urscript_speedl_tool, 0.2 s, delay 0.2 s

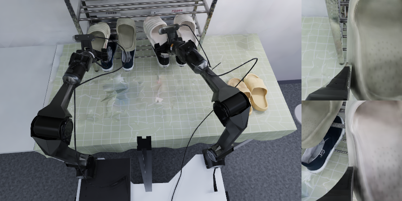R 66 622 636, -27 62 74, 94 0 35, 82. L -267 634 597, -5 63 77, 100 0 7, 83. Camera 907, 0 88 47, 100 0 0

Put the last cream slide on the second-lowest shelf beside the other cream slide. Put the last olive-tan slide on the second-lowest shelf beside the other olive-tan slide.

speedl(in_tool([-0.029, 0.007, 0.145, -0.27, 0.02, 0.19]), a=5) # right
rq_move(147) # right
speedl(in_tool([-0.009, 0.015, 0.158, 0.13, 0.00, -0.10]), a=5) # left
rq_move(146) # left
